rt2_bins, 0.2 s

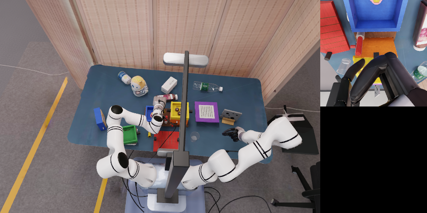R 291 -349 158, 33 82 -46, 57 -57 -60, 28, tips -17 92 122, -33 116 147, -32 73 91, -46 74 76, -62 80 65. L 452 25 153, 0 -48 -88, 100 -2 1, 33, tips 18 89 120, 41 119 147, 35 74 84, 48 75 70, 64 78 60. Camera -183 38 1301, 49 1 -87, 4 -100 1

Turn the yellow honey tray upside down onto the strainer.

0 128 128 128 128 128 128 163 128 128 128 128 128 128 128 128 128 128 128 128 128 128 128 130 121 120 127 127 128 145 128 128 128 128 128 128 128 128 128 128 128 128 128 128 128
